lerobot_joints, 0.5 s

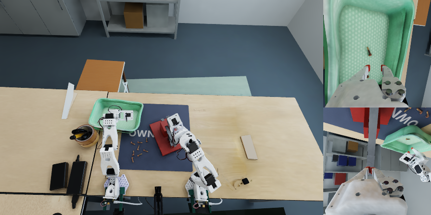R joints -38 -33 3 59 91, 202 -50 200, 73 44 -53, -53 85 -2, 0. L joints -7 28 -39 70 1, 323 225 90, 51 6 -86, 86 2 51, 20. Camera -103 -3 871, 52 -1 -85, 2 -100 2
{"right_j1.pos": -37.5, "right_j2.pos": -33.4, "right_j3.pos": 3.1, "right_j4.pos": 58.7, "right_j5.pos": 90.5, "right_grip.pos": 0, "left_j1.pos": -7.4, "left_j2.pos": 27.8, "left_j3.pos": -39.0, "left_j4.pos": 69.9, "left_j5.pos": 0.7, "left_grip.pos": 17}

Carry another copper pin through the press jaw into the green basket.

{"right_j1.pos": -37.5, "right_j2.pos": -33.4, "right_j3.pos": 3.1, "right_j4.pos": 58.7, "right_j5.pos": 90.5, "right_grip.pos": 0, "left_j1.pos": -5.8, "left_j2.pos": 21.6, "left_j3.pos": -30.2, "left_j4.pos": 66.4, "left_j5.pos": 0.7, "left_grip.pos": 18}
